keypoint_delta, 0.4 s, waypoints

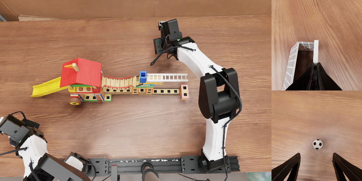R 122 789 521, -14 80 58, 97 0 22, 54. L -482 808 108, -63 75 19, 32 3 95, 8. Camera 872, -1 94 34, 100 1 0

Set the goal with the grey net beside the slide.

R500500500496500499504500501 L451435556557508549544507576
